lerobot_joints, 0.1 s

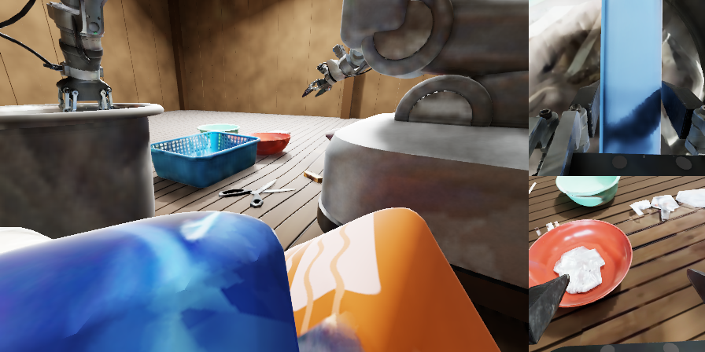R joints -109 51 48 119 51 -19 16, 382 -437 292, 80 -15 -58, -19 -98 -1, 101. L joints -43 -30 123 -85 -120 19 -9, 514 451 235, 38 0 -93, 0 -100 0, 50. Camera -153 670 330, 55 -76 -35, -81 -59 0
{"right_j1.pos": -109.0, "right_j2.pos": 51.1, "right_j3.pos": 47.7, "right_j4.pos": 119.0, "right_j5.pos": 51.4, "right_j6.pos": -19.4, "right_j7.pos": 16.4, "right_grip.pos": 100, "left_j1.pos": -43.4, "left_j2.pos": -30.2, "left_j3.pos": 122.9, "left_j4.pos": -85.2, "left_j5.pos": -119.8, "left_j6.pos": 19.0, "left_j7.pos": -9.4, "left_grip.pos": 49}

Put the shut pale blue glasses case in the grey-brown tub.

{"right_j1.pos": -109.0, "right_j2.pos": 51.1, "right_j3.pos": 47.7, "right_j4.pos": 119.0, "right_j5.pos": 51.4, "right_j6.pos": -19.4, "right_j7.pos": 16.4, "right_grip.pos": 100, "left_j1.pos": -41.8, "left_j2.pos": -30.9, "left_j3.pos": 122.6, "left_j4.pos": -84.2, "left_j5.pos": -120.1, "left_j6.pos": 18.1, "left_j7.pos": -8.7, "left_grip.pos": 7}
